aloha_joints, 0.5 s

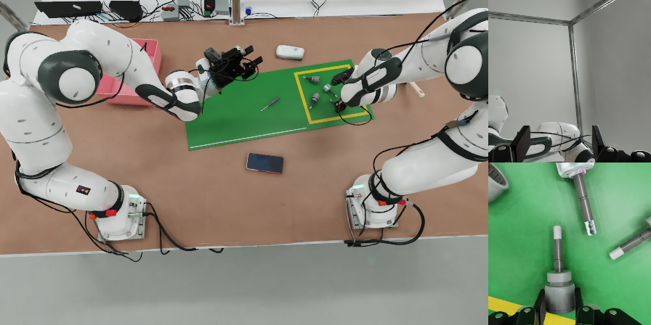R joints 8 10 0 -155 2 164 -19, 399 -468 25, 0 0 -100, 44 -90 0, 30. L joints -21 30 -21 -125 -138 85 79, 423 -46 366, 14 -83 54, -9 54 84, 64. Camera -174 26 1018, 31 -2 -95, -4 -100 1
[-0.367, 0.524, -0.366, -2.178, -2.417, 1.476, 1.379, 0.72, 0.137, 0.179, 0.004, -2.701, 0.030, 2.867, -0.340, 0.34]

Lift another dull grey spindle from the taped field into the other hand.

[-0.367, 0.524, -0.366, -2.178, -2.417, 1.476, 1.379, 0.72, 0.141, -0.101, 0.005, -2.708, 0.016, 2.592, -0.320, 0.00]
